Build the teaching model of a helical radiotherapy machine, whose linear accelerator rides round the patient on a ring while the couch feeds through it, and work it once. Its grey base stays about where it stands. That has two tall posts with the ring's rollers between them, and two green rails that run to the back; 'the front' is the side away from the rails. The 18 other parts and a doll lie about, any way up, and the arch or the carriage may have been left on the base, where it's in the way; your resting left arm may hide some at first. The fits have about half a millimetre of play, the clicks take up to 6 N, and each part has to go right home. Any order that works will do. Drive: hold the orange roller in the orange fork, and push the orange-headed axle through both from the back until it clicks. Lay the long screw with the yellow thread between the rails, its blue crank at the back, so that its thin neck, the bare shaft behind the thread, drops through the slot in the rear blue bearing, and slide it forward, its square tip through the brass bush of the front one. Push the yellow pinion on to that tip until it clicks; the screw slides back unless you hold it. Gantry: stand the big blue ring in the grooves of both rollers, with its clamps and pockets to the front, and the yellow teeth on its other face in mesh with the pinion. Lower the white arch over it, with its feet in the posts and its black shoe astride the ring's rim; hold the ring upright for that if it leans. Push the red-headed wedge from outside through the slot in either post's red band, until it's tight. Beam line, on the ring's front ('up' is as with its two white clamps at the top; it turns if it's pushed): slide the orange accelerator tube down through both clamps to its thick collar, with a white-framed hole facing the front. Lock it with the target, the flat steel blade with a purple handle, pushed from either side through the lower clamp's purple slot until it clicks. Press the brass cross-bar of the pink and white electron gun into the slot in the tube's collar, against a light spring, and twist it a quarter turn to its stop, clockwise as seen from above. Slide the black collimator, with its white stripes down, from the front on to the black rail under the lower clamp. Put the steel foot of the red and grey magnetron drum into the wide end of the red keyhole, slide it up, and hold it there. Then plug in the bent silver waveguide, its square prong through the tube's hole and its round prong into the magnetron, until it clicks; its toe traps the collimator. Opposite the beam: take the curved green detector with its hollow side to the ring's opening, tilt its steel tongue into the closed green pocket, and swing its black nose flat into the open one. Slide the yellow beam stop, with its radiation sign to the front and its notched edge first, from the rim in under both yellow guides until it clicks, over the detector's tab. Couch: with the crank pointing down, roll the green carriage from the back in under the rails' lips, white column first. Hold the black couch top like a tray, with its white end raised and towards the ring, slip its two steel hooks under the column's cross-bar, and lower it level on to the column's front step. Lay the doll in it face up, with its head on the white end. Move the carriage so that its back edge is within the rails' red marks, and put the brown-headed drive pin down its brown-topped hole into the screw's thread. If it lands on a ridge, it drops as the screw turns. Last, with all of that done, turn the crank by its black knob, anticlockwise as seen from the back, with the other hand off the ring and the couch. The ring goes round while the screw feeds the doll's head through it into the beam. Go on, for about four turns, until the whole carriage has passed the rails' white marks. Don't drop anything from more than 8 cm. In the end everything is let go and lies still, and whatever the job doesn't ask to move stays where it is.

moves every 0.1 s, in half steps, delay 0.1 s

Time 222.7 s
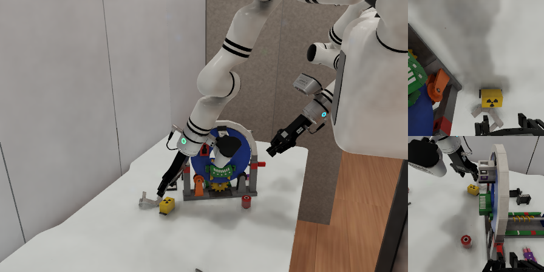C521 R550594460430571490488502599015e601530520 L478609435458589519459501409051e533486413

L513518511496510501500e556538543
L520522511496510499500e539532528
L519518509496510499500e520518513
L507508504
hold
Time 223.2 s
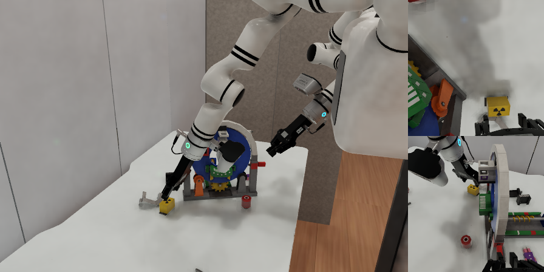C521 R550594460430571490488502599015e601530520 L480612436459589520455499410051e540491419

hold
hold
L495512504
L489526505505500503500
L490532503
L501534502
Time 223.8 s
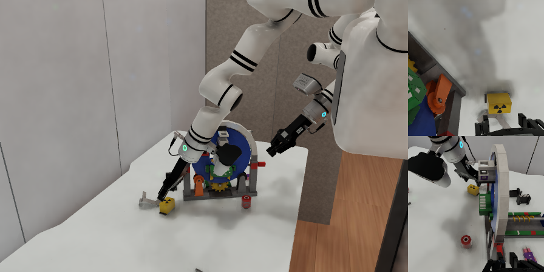C521 R550594460430571490488502599015e601530520 L477614438457588521455500411051e539494418

L495526504
L491522498
L494518500
L492514500
L493506498500498500460e484502488
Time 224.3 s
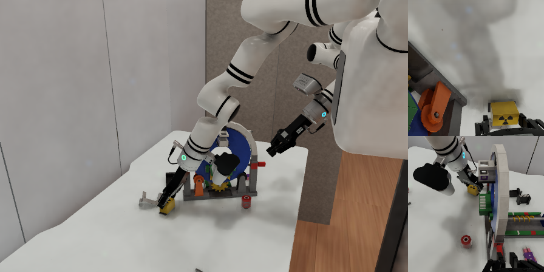C521 R550594460430571490488502599015e601530520 L477621439458588522455501411051e537499415

L495500495500498500460
L495498497502496499461
L495498497500498500461
L497498497500500500461
L497478497
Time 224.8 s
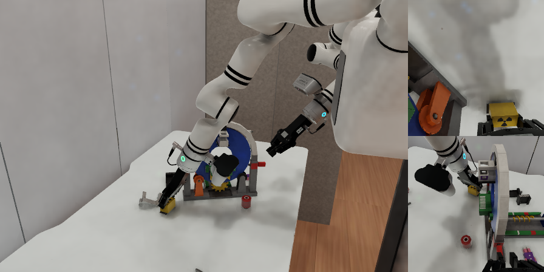C521 R550594460430571490488502599015e601530520 L476621439458588522455501411040e535499414

L498460499
L493436506
L494424508
L493448506
L491476507
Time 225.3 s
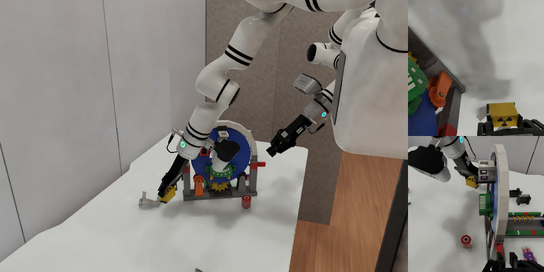C521 R550594460430571490488502599015e601530520 L476610438458588521455500410040e535489416

L499496502
hold
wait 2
L496470501502498499490
L492440500
L488446501513486496490
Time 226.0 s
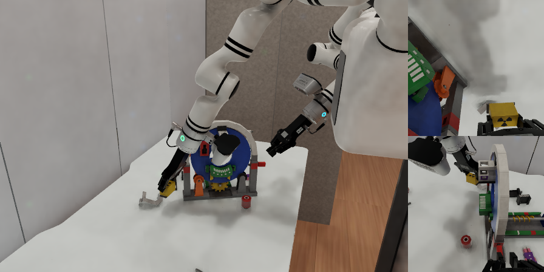C521 R550594460430571490488502599015e601530520 L477606438459589522456501410040e535485415

L492470502525476493490
L508494498528472488490
L515500500528474488490e478496479
L515502500527474486490e471496471
L512504492527468484490
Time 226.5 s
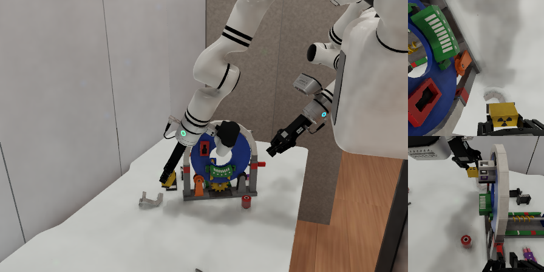C521 R550594460430571490488502599015e601530520 L478600439461586532474523406040e531479411

L515506494527472484490
L520510497526474482490e463508458
L519510493526474482490
L516510491526472482490
L519512493526472480490
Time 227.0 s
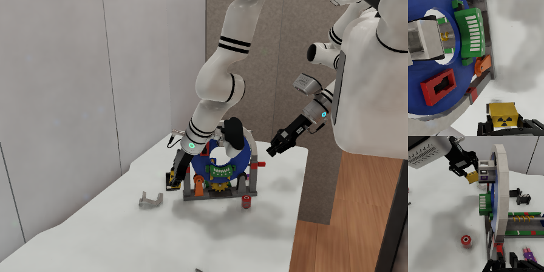C521 R550594460430571490488502599015e601530520 L483602439465583543501547412040e524481403

L521512494525474478490
L521514492525474478490e462524432
L522516490523474479490e465530427
L519516486523474477490
L521516488523474477490
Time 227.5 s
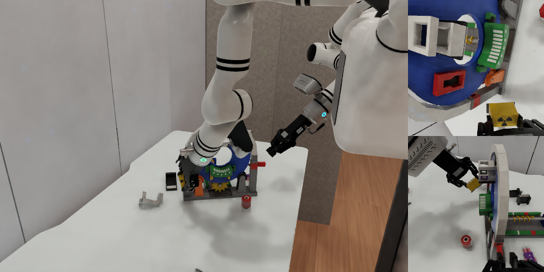C521 R550594460430571490488502599015e601530520 L490606439470578555533562429040e515488388

L523516492523476477490
L525516493522476475490
L523518492522478475490
L523516493522478475490e497548424
L525518493520478474490e501550423
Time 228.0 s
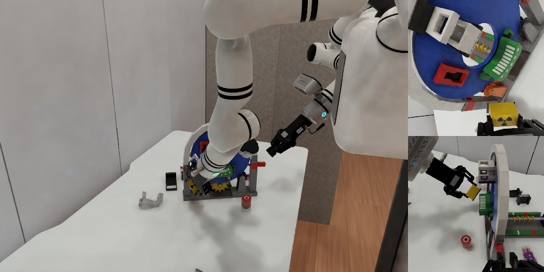C521 R550594460430571490488502599015e601530520 L497609440475571565559565452040e513497373

L523520487519476472490
L523522487519478472490
L527520492519480472490
L528520496519482472490
L532518501519484472490
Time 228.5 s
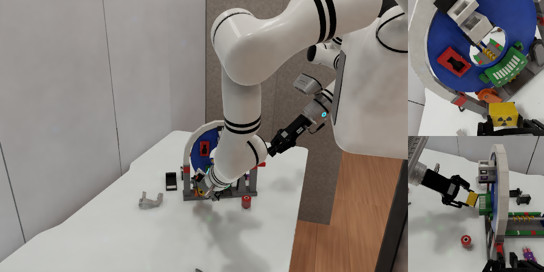C521 R550594460430571490488502599015e601530520 L503612439479565573582553476040e515508360

L530516504519484472490
L531514506519484470490
L529512508519486470490
L529512508519486470490
L528510511518488468490
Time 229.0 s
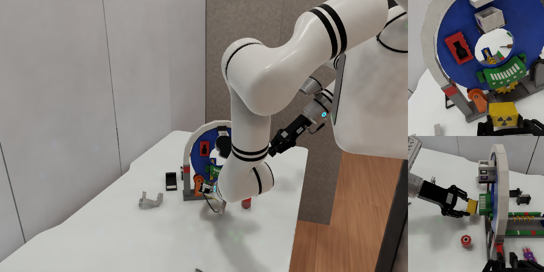C521 R550594460430571490488502599015e601530520 L509615440485557581595530497040e519517357

L529510513518488468490
L524506520517488470490
L527506522515490471490
L519502517511494480490
L511500516506498492490
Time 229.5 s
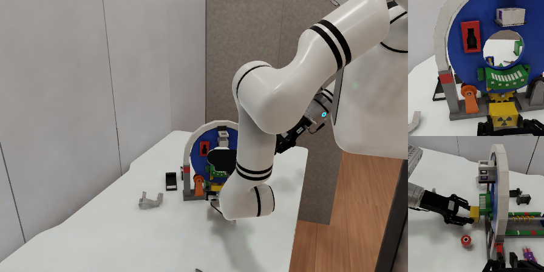C521 R550594460430571490488502599015e601530520 L514617443490549586599504509040e523523359

L507498517
L505498517
L503496520
L505496519
L504498515
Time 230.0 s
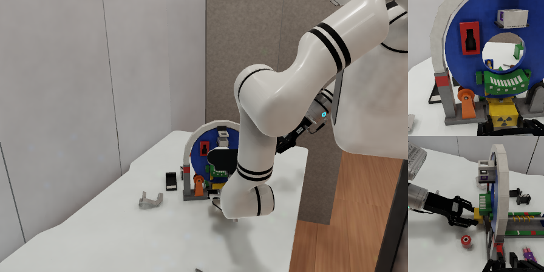C521 R550594460430571490488502599015e601530520 L515617446490549587599503510040e523524361

L504500507
L501498504
L501498504e499498511
hold
L502498506
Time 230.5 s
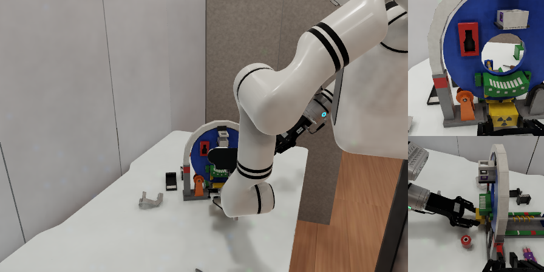C521 R550594460430571490488502599015e601530520 L515617447490549587599503510040e523524362

hold
hold
hold
hold
hold
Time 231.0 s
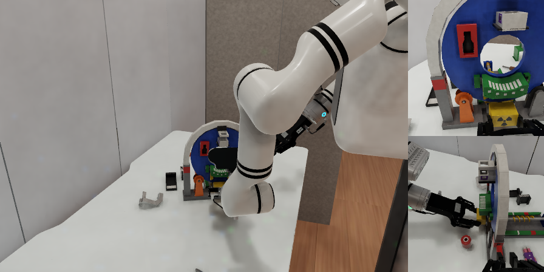C521 R550594460430571490488502599015e601530520 L515617447490549587600503509040e523524363

hold
L500496506501502498490
L499496513
L500494515
L502492508
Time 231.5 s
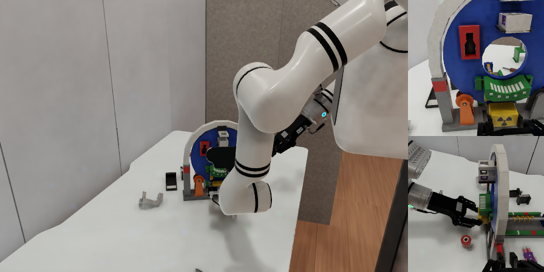C521 R550594460430571490488502599015e601530520 L515616449491548587600502509040e523524364

L501490502
L498490499
L496490499
L496492499
L496496499
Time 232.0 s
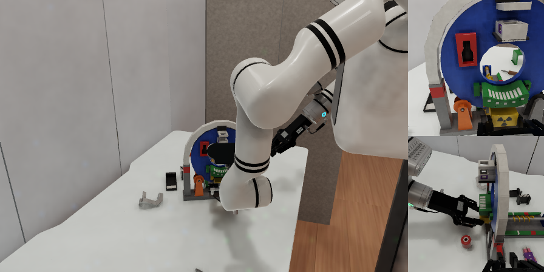C521 R550594460430571490488502599015e601530520 L516614449492548587600501508040e522522363

L496496499
L496498499
L496498499
L496498499
L496498499
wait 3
L498494499
L499488498498502499490
L499484498
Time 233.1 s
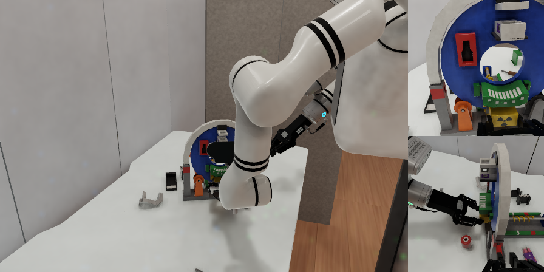C521 R550594460430571490488502599015e601530520 L516613449492549587600501508040e521521363

L498482501499502498490
L500480506
L504484505
L504484507
L504484507
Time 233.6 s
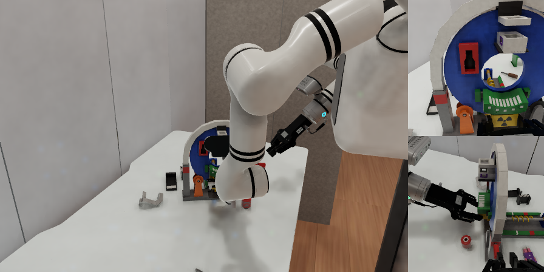C521 R550594460430571490488502599015e601530520 L515610449493550586600500508040e519517363

L502486508
L502490508
L505490509
L505490509
L503490510
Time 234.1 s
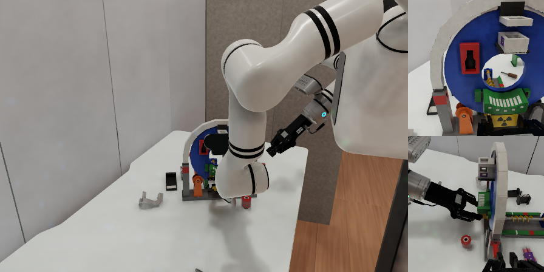C521 R550594460430571490488502599015e601530520 L515610448493551586600501508040e518516363

L503490510
L505490509
L502492508
L502492506
L500494506
L502494506
L501496504
L501496504
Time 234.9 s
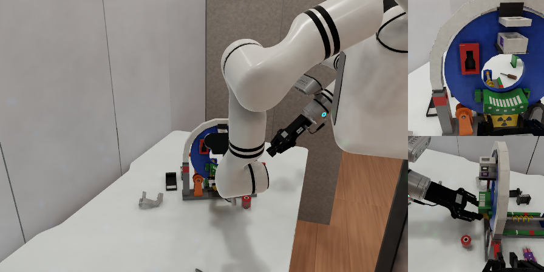C521 R550594460430571490488502599015e601530520 L515609449493550586600501507040e518516363

hold
hold
hold
hold
hold
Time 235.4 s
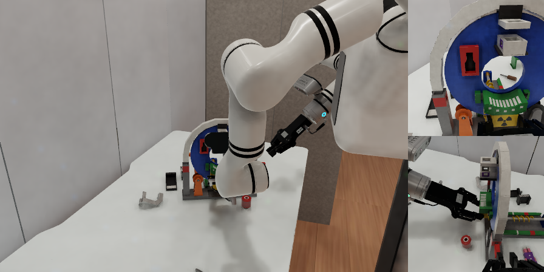C521 R550594460430571490488502599015e601530520 L515609449494550586600501507040e518516363

L500500500502500499514
L500500500502500499509
L501504498500500500507
L502512491
L500512492
L502512491
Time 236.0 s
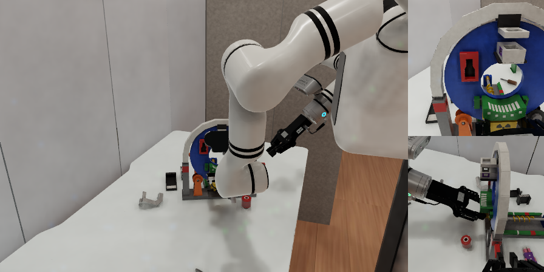C521 R550594460430571490488502599015e601530520 L515607451493547588600500507048e518516362

L502504479
L504496470
L499494475
L498494478
L499494475
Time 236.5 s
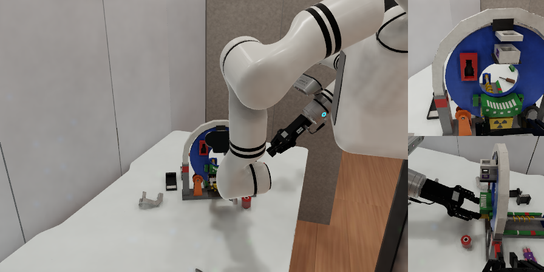C521 R550594460430571490488502599015e601530520 L516606447494548587600500507048e518514360

L499494475
L498496478
L498500478
L498500478
L500500477
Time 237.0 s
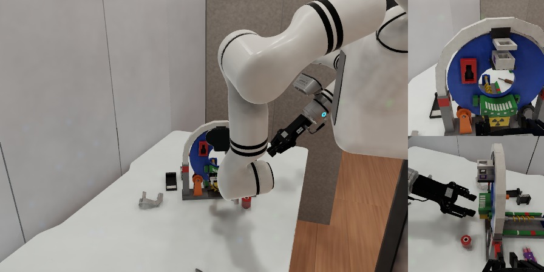C521 R550594460430571490488502599015e601530520 L516603443494547588600500507048e517512358

L498502480
L498506486
L497508490
L500508492
L500508492
L498508492
L498506494
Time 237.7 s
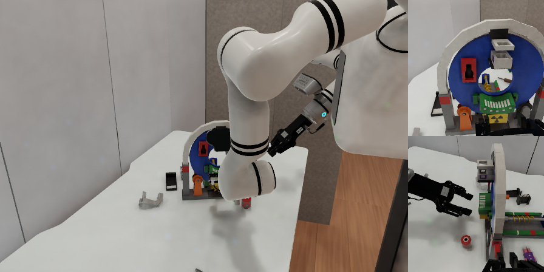C521 R550594460430571490488502599015e601530520 L516603442494548588600500507048e517511356

L499504496
hold
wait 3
L472500483491496507500
L447500467485492513500
L443496468487490514500
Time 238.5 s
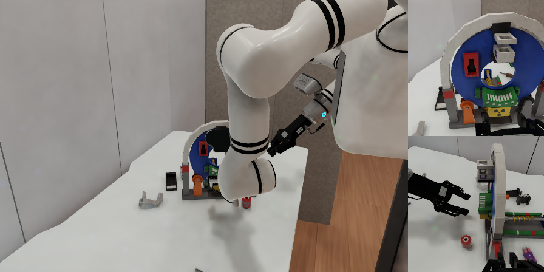C521 R550594460430571490488502599015e601530520 L513604439491552585600504508048e516510355

L445498466487490512500
L444502462483490513500
L434502458482490516500
L462498477490494507500
L463500473490494507500
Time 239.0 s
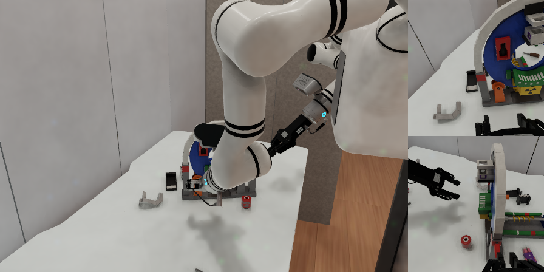C521 R550594460430571490488502599015e601530520 L498605429477562575597518515048e514502352

L454502463484494511500
L441502452480490512500
L443498452480492512500
L448498448480492510500
L448498448478492510500
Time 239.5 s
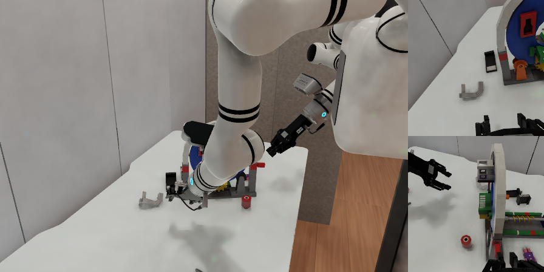C521 R550594460430571490488502599015e601530520 L486606417466570562594530517048e513496352

L452496447477492508500e499470496
L456494446479492506500e498470494
L458496439479490506500
L462494438476490505500
L467488443478492502500
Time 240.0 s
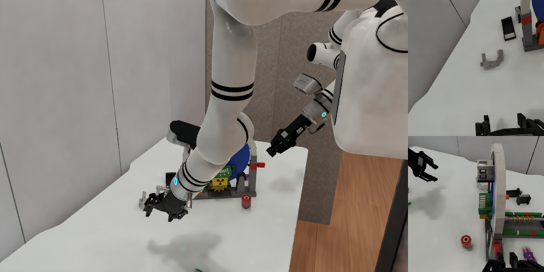C521 R550594460430571490488502599015e601530520 L476606402458579545591538516048e513488353

L468486447478494504500e499464511
L477484440477492500500e501462510
L485482433477488494500
L488480441478492496500
L499472452479494493500
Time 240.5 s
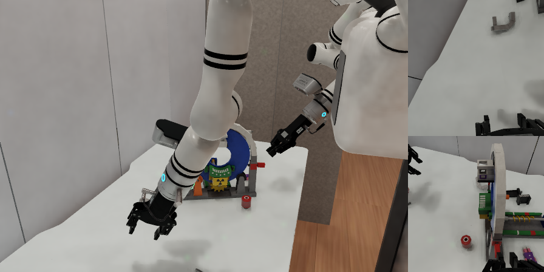C521 R550594460430571490488502599015e601530520 L470603383457587522590541514048e513477358

L518468451479494485500
L516470462486494487500e512452513
L533456493497494482500e519442493
L563444509502492470500
L546442539511494478500
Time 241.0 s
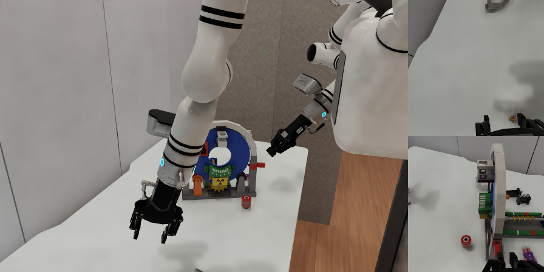C521 R550594460430571490488502599015e601530520 L479597375470595511595528515048e515467361

L523450558518496491500
L518462555519498493500
L511478530511498495500
L503486524510498497500
L503486532512498499500
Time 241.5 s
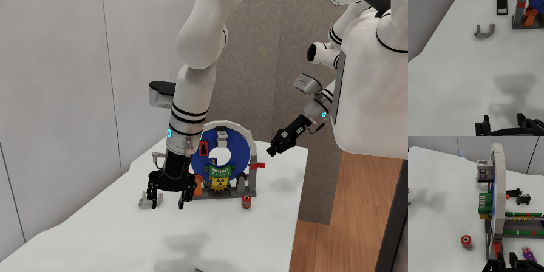C521 R550594460430571490488502599015e601530520 L485587387479595523597516520048e519458354

L500486529510498499500
L502490520508498500500
L502492520508500500500
L501496510
L500498508504500499500e499498504
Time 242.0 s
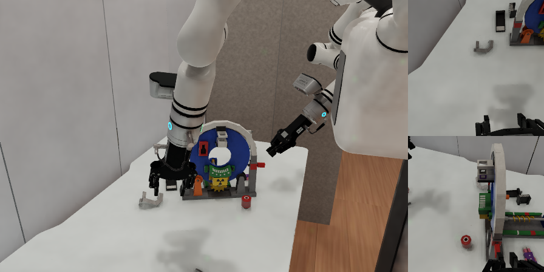C521 R550594460430571490488502599015e601530520 L485584393479593529597515521048e520459351

L497496513504500501500e499500504
L497496518506494500500
L499498519
L501500512504500499500
L503500510
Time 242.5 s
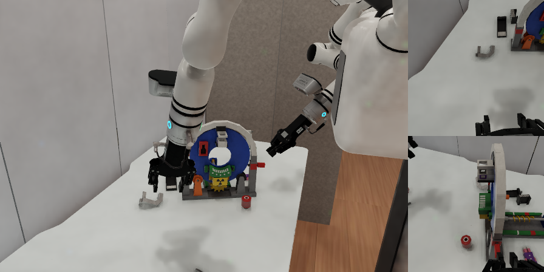C521 R550594460430571490488502599015e601530520 L484584395478592532596515522048e520459351

hold
hold
hold
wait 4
R488514524512500499519
R474526549522500496519
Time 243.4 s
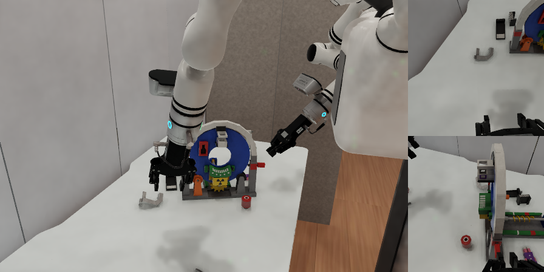C521 R549595462431571492488499599020e600530520 L484584396479592533596514522048e520459351

R475524544520500497512
R472526541515502496500
R465532547515504494500
R461534553515504496500
R459532555513506494500
